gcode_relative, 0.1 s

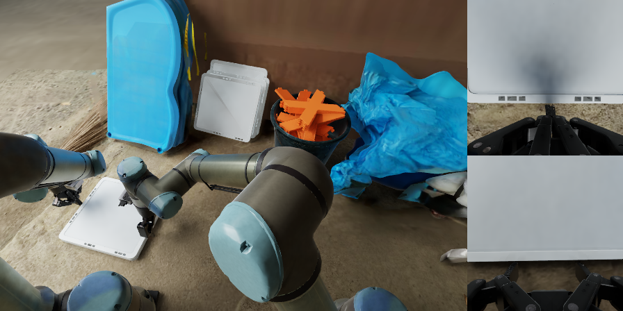R 285 299 16, 0 0 -100, 98 -19 0, 88. L 348 619 29, 0 0 -100, -98 20 0, 0. Camera -126 4 853, 67 4 -74, 6 -100 0

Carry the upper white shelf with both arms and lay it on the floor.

T1 G91 G1 X-0.2 Y0.3 Z-1.0
T2 G91 G1 X0.0 Y-0.4 Z-0.7 A0.0 B0.0 C0.0 S0.0
